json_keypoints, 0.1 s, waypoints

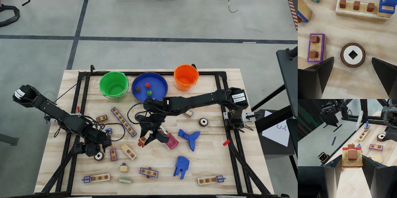R -121 43 194, -70 54 -47, 70 64 -31, 31. L -146 302 36, -46 -11 -88, -24 97 0, 69. Camera -297 9 1021, 43 1 -90, -1 -100 -2
{"right": {"points": [-37.1, -20.9, 250.6, -139.1, 27.0, 202.1, -103.3, 59.8, 186.1]}, "left": {"points": [-90.9, 314.8, 141.7, -157.1, 345.1, 36.3, -135.8, 258.2, 36.0]}}

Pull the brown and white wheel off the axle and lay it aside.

{"right": {"points": [-38.4, -21.1, 252.7, -135.1, 32.1, 202.5, -110.5, 54.8, 191.5]}, "left": {"points": [-87.1, 316.6, 150.3, -153.1, 347.2, 44.7, -132.0, 259.4, 44.7]}}
